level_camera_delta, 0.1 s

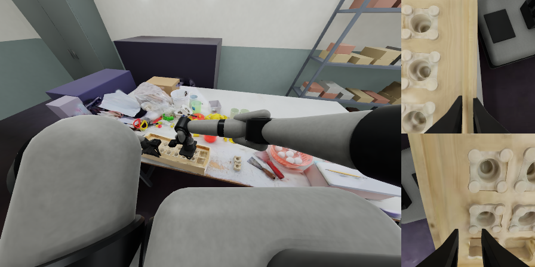R -63 558 356, 1 100 -1, 29 1 96, 21. L -254 582 378, 54 82 -18, -29 -1 -96, 9. Base. Camera 664, 0 72 70, 100 0 0

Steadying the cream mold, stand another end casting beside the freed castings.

R500514503501500500501 L500500500500500500491 B500500500
